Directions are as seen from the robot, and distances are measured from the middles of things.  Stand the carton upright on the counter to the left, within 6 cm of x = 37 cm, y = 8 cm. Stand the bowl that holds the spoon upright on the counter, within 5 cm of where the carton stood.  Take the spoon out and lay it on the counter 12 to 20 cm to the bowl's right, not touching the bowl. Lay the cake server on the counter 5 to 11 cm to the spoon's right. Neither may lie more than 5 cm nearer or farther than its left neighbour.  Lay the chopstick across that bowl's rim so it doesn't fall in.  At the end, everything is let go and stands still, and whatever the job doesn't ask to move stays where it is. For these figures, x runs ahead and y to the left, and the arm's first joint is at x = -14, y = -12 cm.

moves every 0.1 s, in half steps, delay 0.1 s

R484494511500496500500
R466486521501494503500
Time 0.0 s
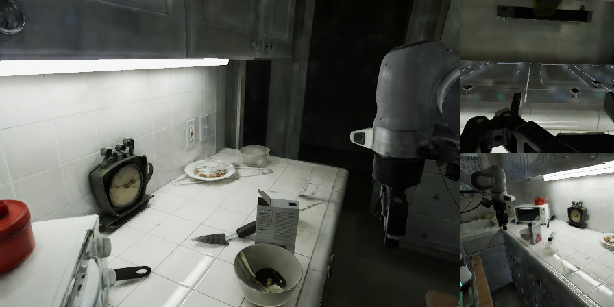C520 R579585365509600497461500408087e676489314

R433476543501486506500
R405468561501480506500
R381466576500476504500
R364470587501476503500
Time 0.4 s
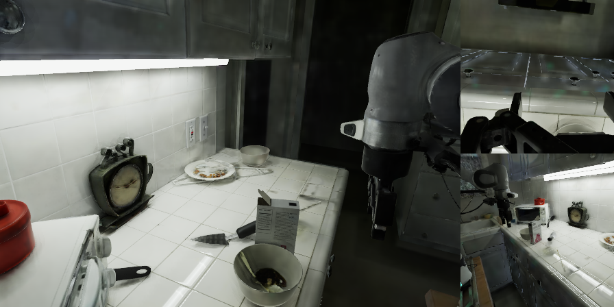C520 R572582369505600499467500406087e672487316

R356480593501474503495
R353488598501474503495
R360496594500476500494
R369502588500478500500
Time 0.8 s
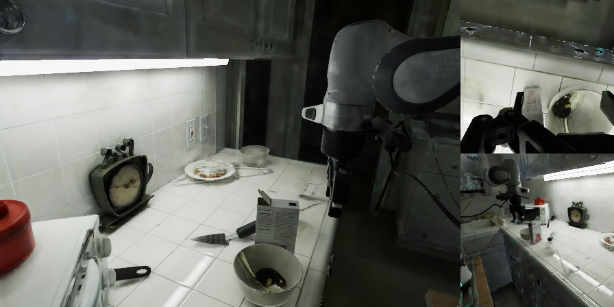C520 R553578380501600500477500403082e656482325

R393504572500482500500
R413504556500484500500
R442500536500490500500
R463496521499492502500
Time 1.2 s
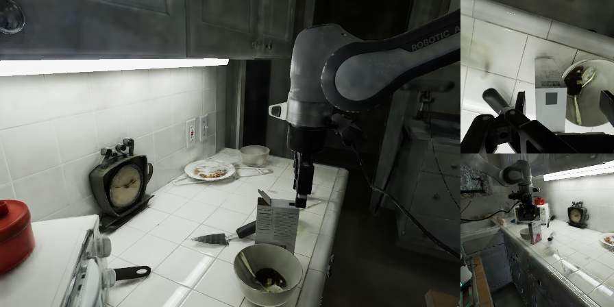C520 R540579389501600500485500401080e642482333

R477494514
R486492510
R489492507
R490494505
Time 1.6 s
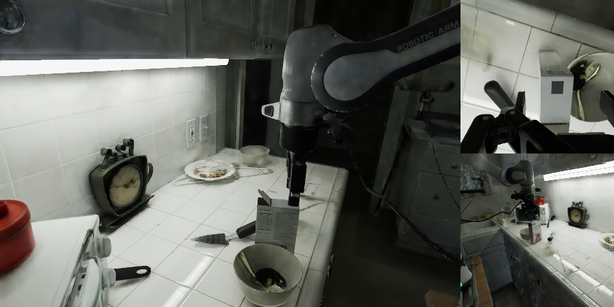C520 R537579391500600501487501401080e638482334

R491496504
R494500501
hold
hold
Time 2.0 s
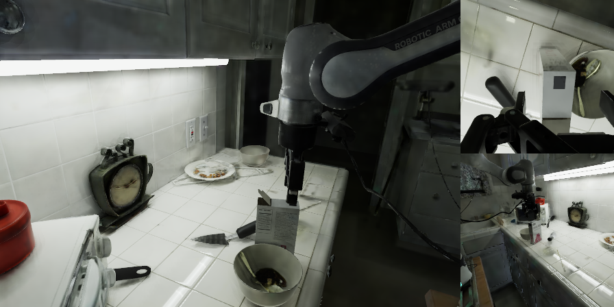C520 R536578392500600500488500401080e638482335

hold
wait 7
R490510501
R479522503500502500500
R473544505
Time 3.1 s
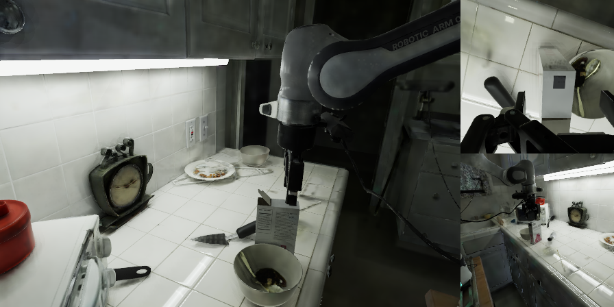C520 R536579392500600500488500401080e637482335

R469562509
R471564508
R479558508
R485542505
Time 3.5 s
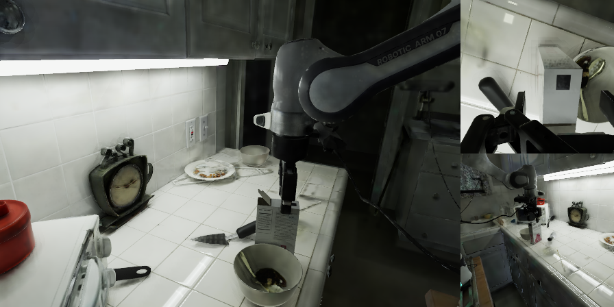C520 R533585392501600499488499401080e633483337

R491530504
R493518500
R494512501
R496508500
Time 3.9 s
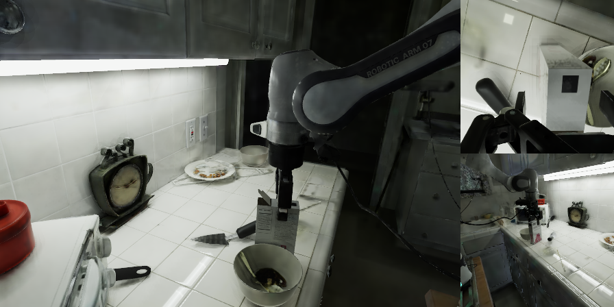C520 R532590393502600499488499401080e630484338

R496508500
R496508500
R496508500
R498508499
R501506498
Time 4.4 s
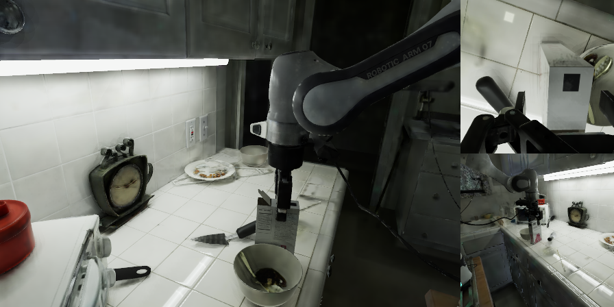C520 R532590393500600499488499401080e630484338

hold
hold
hold
R501496498
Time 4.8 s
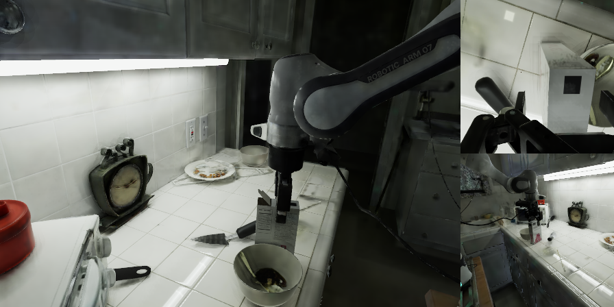C520 R532591393500600500488500401080e630484338

R501496498
R501496498
R501496498
R503496499
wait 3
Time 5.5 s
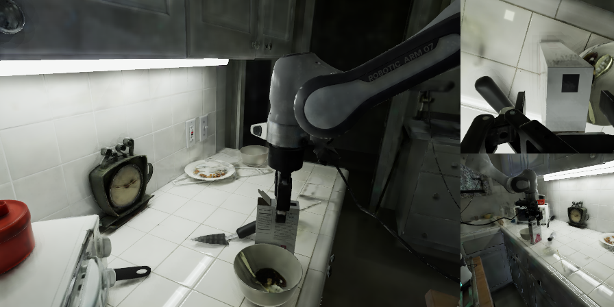C520 R531591393499600500487500401080e630484338

hold
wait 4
R501500503501502498460
R501500503501502498460
R501500503501500498460
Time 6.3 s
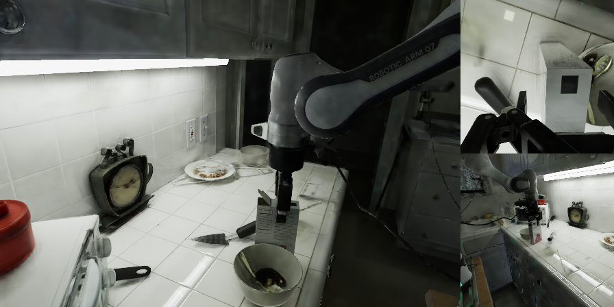C520 R532591392500600500487500401073e631484338

R501500503501500498460
R501500503501500498460
R501500503501500498460
R501500503501500498460
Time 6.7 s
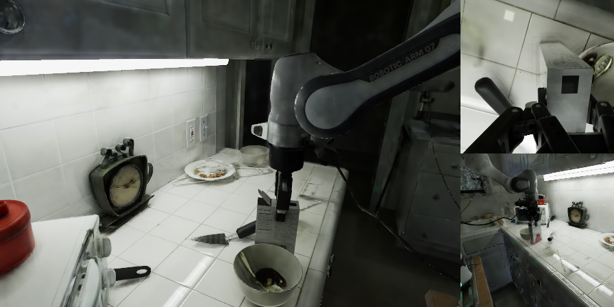C520 R532591392500600500487500401040e631484338

R501500503501500498463
R501500503501500498463
R501500503501500498463
hold
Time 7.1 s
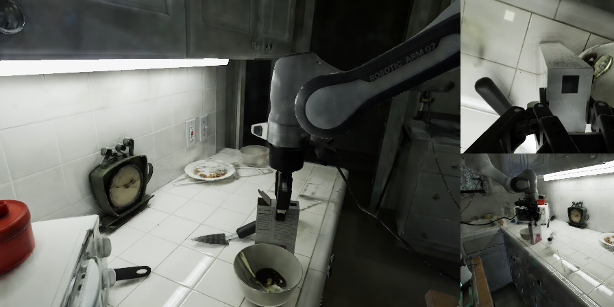C520 R532591392500600500487500401037e631484338

hold
hold
hold
R500480507
R501458510
